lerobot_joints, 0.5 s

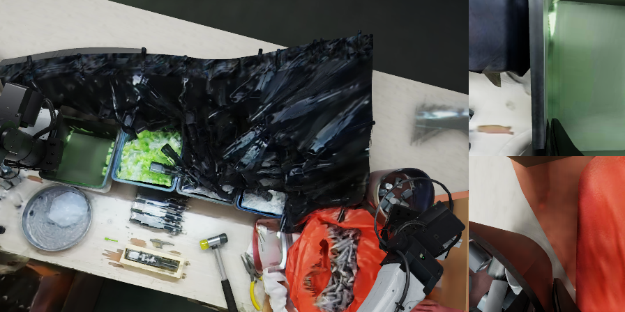R joints -35 147 139 -48 3 60, 507 -596 100, 42 -36 -83, -89 1 -45, 13. L joints -2 136 118 -68 5 -9, 480 195 58, 8 -9 -99, 11 -99 10, 3. Camera 348 -131 890, 27 -8 -96, 19 -97 13
{"right_j1.pos": -35.0, "right_j2.pos": 147.0, "right_j3.pos": 138.5, "right_j4.pos": -48.4, "right_j5.pos": 3.2, "right_j6.pos": 60.0, "right_grip.pos": 14, "left_j1.pos": -2.3, "left_j2.pos": 136.2, "left_j3.pos": 118.4, "left_j4.pos": -67.7, "left_j5.pos": 5.0, "left_j6.pos": -9.2, "left_grip.pos": 3}

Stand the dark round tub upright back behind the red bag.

{"right_j1.pos": -33.6, "right_j2.pos": 148.0, "right_j3.pos": 138.4, "right_j4.pos": -48.7, "right_j5.pos": 5.4, "right_j6.pos": 60.5, "right_grip.pos": 8, "left_j1.pos": -2.2, "left_j2.pos": 130.6, "left_j3.pos": 103.0, "left_j4.pos": -49.6, "left_j5.pos": 4.3, "left_j6.pos": -10.4, "left_grip.pos": 0}
